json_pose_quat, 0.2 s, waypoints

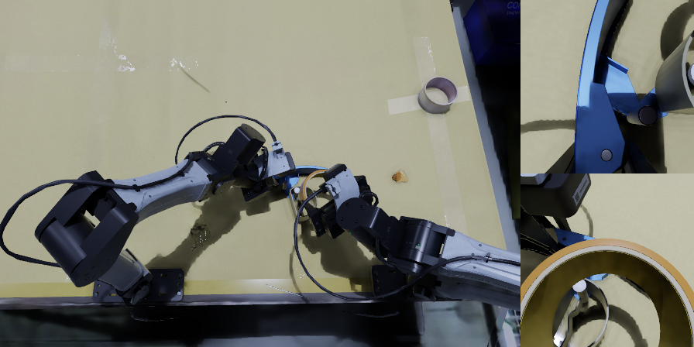R 174 -99 121, 66 44 -61, 56 -83 1, 91. L 235 8 39, 16 -56 -81, -96 -29 1, 24. Camera -49 26 892, 33 1 -94, -1 -100 -2
{"right": {"position": [0.174, -0.099, 0.121], "rotation": [0.125, -0.857, -0.263, -0.426], "gripper": 0.091}, "left": {"position": [0.235, 0.008, 0.039], "rotation": [0.188, 0.767, -0.563, 0.245], "gripper": 0.024}}

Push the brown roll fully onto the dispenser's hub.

{"right": {"position": [0.170, -0.075, 0.118], "rotation": [0.114, -0.859, -0.231, -0.443], "gripper": 0.050}, "left": {"position": [0.234, 0.008, 0.038], "rotation": [0.187, 0.768, -0.561, 0.247], "gripper": 0.000}}
